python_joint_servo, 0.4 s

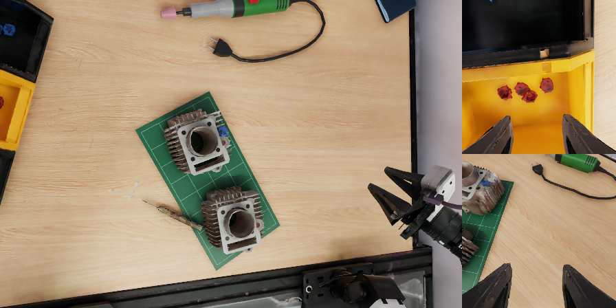R joints -11 54 50 -48 -36 -38, 255 -253 220, 60 48 -64, 63 -78 1, 41. L joints 17 117 96 -62 8 36, 410 399 102, 16 -8 -98, -35 -94 2, 38. Camera 306 207 714, 0 -33 -94, -2 -94 33
right.servo_j([-0.188, 0.940, 0.869, -0.843, -0.623, -0.655])
right.gripper.move(0.041)
left.servo_j([0.291, 2.037, 1.679, -1.085, 0.131, 0.624])
left.gripper.move(0.038)

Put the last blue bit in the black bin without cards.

right.gripper.move(0.042)
left.servo_j([0.125, 1.946, 1.691, -1.207, 0.095, 0.486])
